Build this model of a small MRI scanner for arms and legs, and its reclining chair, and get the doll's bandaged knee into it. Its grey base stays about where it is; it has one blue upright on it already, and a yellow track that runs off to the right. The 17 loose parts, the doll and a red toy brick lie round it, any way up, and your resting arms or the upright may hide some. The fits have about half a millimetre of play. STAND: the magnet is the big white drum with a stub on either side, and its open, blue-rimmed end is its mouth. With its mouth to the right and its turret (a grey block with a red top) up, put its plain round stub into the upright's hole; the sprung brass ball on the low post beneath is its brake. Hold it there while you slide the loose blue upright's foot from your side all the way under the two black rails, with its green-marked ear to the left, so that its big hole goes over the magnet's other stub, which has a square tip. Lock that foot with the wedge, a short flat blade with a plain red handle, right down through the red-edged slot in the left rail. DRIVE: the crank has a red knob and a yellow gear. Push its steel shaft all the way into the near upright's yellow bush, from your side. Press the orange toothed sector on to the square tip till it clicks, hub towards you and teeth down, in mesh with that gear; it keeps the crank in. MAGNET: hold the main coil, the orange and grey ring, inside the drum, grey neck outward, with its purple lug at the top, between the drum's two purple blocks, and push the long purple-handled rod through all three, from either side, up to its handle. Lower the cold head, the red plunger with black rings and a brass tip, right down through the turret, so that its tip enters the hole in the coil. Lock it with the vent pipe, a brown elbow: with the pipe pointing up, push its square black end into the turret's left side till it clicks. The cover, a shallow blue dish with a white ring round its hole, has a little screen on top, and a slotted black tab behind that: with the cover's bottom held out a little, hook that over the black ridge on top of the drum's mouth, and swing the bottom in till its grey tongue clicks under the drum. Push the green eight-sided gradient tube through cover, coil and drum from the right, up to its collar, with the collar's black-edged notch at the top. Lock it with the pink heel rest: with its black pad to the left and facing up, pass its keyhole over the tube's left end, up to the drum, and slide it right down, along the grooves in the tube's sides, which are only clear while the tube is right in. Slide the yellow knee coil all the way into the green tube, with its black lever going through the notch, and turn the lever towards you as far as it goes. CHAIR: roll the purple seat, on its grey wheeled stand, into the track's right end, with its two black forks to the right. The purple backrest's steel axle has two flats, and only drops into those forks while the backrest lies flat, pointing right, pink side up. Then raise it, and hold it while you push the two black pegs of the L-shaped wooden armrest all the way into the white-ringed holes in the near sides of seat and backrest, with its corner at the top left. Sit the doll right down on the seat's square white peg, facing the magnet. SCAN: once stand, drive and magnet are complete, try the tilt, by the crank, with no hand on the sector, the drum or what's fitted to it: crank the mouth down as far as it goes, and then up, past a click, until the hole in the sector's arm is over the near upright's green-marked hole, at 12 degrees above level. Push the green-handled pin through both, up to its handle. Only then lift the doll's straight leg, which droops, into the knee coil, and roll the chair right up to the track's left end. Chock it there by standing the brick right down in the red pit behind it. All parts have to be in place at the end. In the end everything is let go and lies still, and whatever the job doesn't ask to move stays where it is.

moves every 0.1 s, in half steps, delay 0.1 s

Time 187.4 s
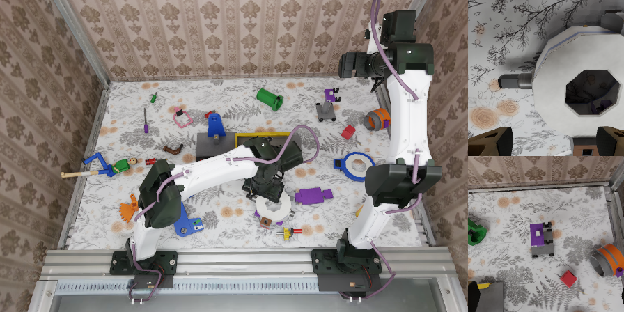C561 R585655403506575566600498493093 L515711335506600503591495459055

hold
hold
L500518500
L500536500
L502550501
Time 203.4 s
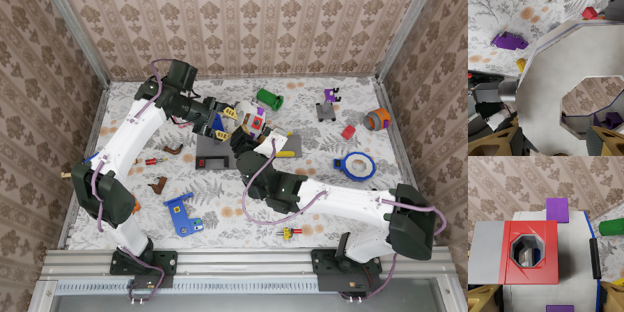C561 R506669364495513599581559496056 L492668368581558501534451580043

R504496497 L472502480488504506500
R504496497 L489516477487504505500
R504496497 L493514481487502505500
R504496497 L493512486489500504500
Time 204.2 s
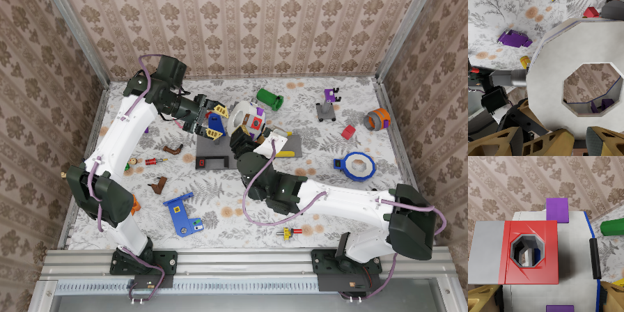C561 R506669363494513599580559497056 L487666366581559499535454581043

R504498500 L499506502
L498504504
L500504504
L500502504
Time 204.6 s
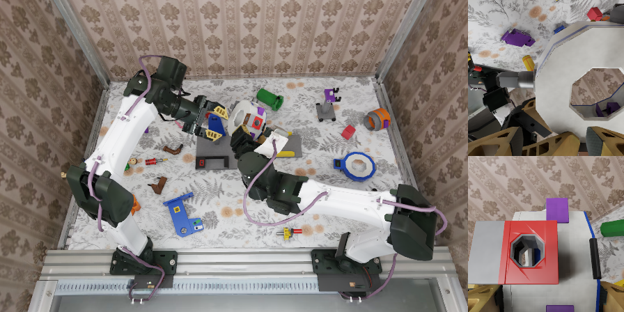C561 R507668363495512599580560497056 L487667366580560498535455582043

hold
hold
hold
L485510513512500499500
L472520527520500496500
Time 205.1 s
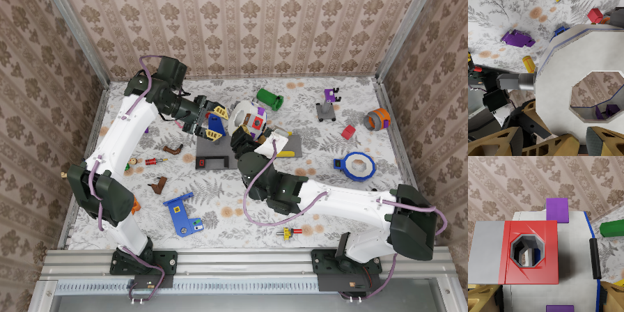C561 R507668363495512599580560497056 L487667366580560498535455582043

L454536540531502495500
L446538548542504491500
L457522539545506490500
R496482503496500498490 L459512540552508489500
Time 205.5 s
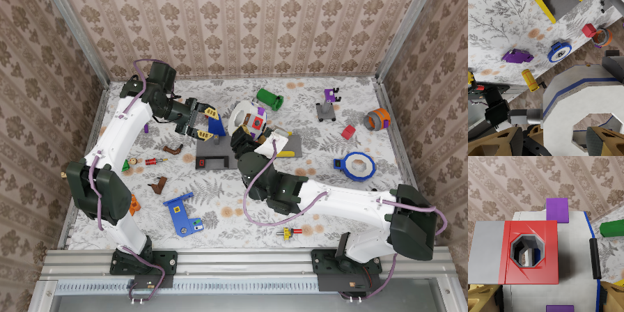C561 R507668363495512599580560497056 L479676373581559503533450580043

R492466503495498496490 L459508540558510490500
R491456505495498496490 L458504538556508489500
R483432508494496493490 L454506540558508490500
R480424510490494489490 L454506545561508489500
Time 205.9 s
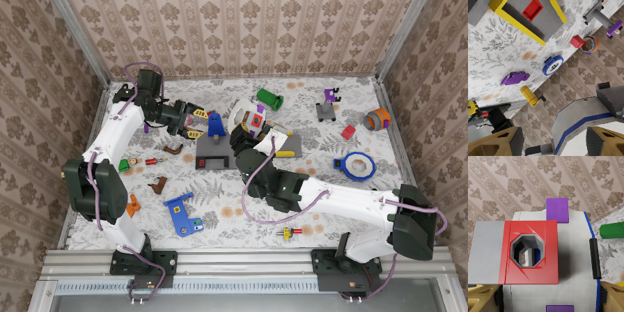C561 R506665364495514599581558496056 L471682379583555512532436570043

R478428509489492486490 L459504540558508490500
R470444512484490482490 L457508544557508492500
R461468512480488473490 L455514547557510492500
R457486515477486469490 L459518545553508492500
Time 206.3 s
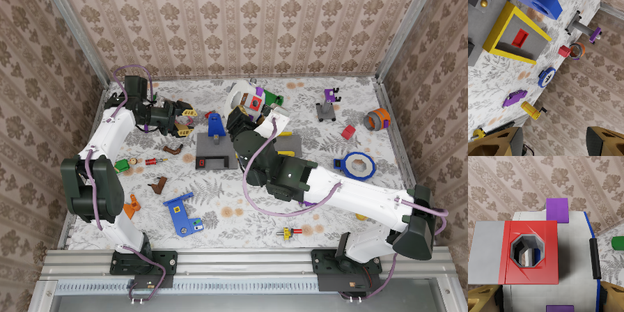C561 R504648364494514599581558497056 L462686386585547522530421554043

R457496517474486466490 L457532548550508493500
R457502520473486463490 L455542547550508493500
R462508520473488467490 L464534543547508494500
R457526520471486464490 L463530540545508493500
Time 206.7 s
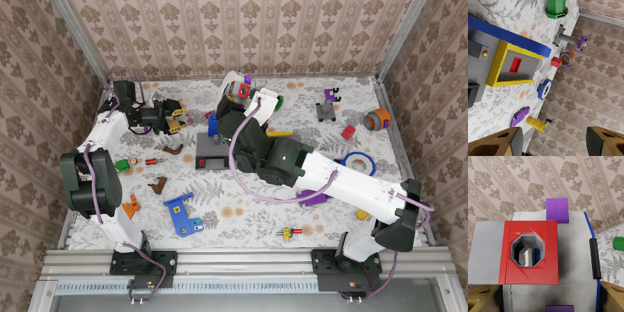C561 R498640366491522597587549497056 L454691393587539530527411537043

R454540522464486459490 L466526539547508494500
R446554525461486457490 L477516529537508496500
R447570523459486456490 L491512514525506499500
R456594519457486455490 L503502504518506500500
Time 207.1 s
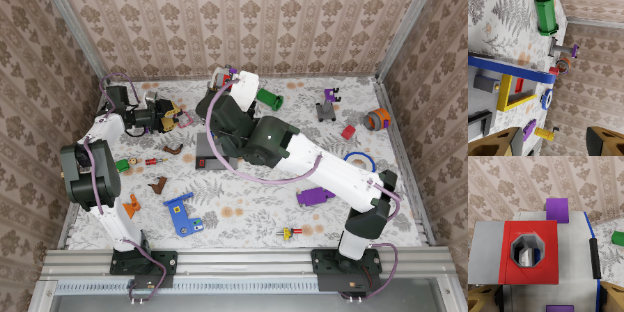C561 R490639370489534593593537498056 L447695399589531534524406523043

R463606518457488455490 L507498499513506500500
R470616517460490459490 L505500498509504500500
R473622514463492462490 L505502498509504500500
R488602507470496470490 L505504498506502501500
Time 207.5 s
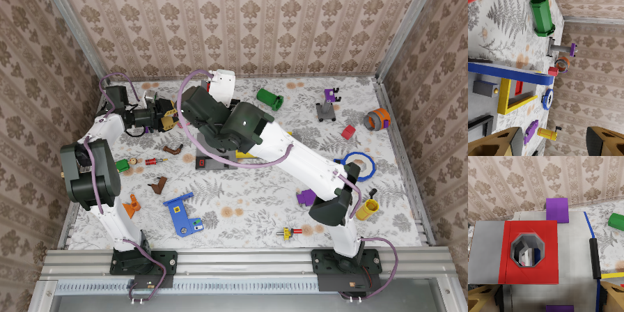C561 R482650373490550586598521499056 L448695399589529534525405518043

R489596508474496476490 L505504498
R491594509476498480490 L504502497
R490596513480500482490
R489610515479500479490
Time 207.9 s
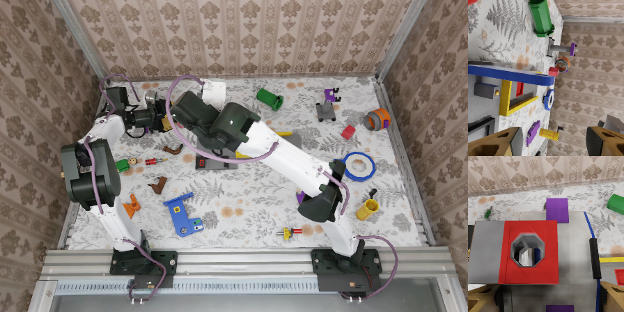C561 R480660373492558581599513501056 L448695399589529535525404515043

R487620514479500479490
R484616515480500482490
R483602516485502486490
R485590517487502490490
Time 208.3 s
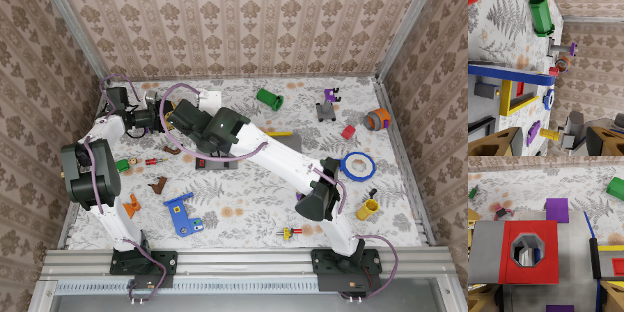C561 R478672374495565576600505502056 L448695399589529535525404516043

R489586515487502490490
R491584514487502490490
R493582514487504490490
R493582514488504488490
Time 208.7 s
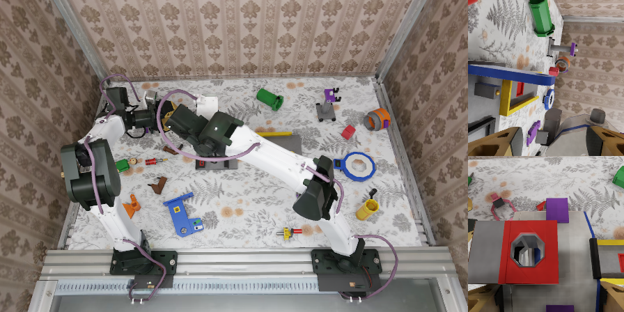C561 R476678374496567574600504503056 L448695399589529535525404516043

R499584517490504489490
R503582517491504491490
R507576519493504492490
R506552516494504495490
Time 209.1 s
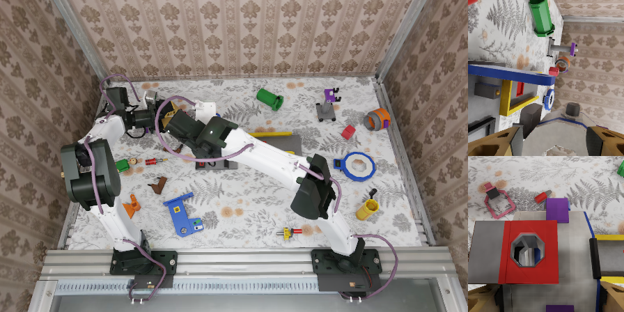C561 R475687375498569573600501502056 L448695399589529535525404516043

R504536515
R505534513
R507540512495502496490
R512542512494502493490
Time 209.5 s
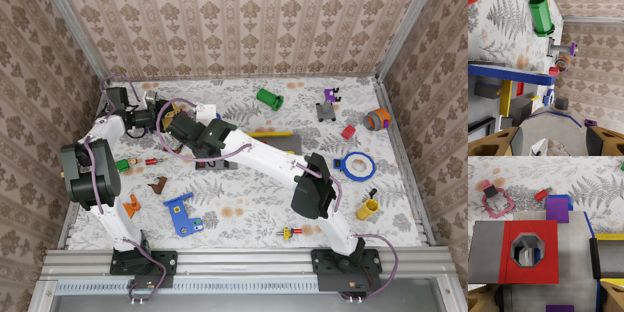C561 R475690376497569573600502502056 L448695399589529535525404516043

R512538512494502493490
R510530511496502494490
R509526509496502494490
R510524507496502494490
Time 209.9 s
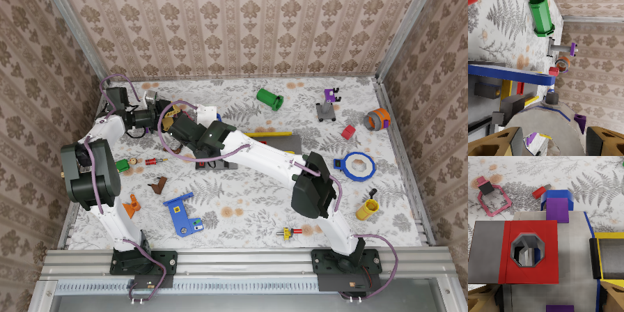C561 R475693377498569572600502502056 L448695399589529535525404516043

R511522505496502494490
R513522506494502493490
R513520506494502493490
R514518504494502493490
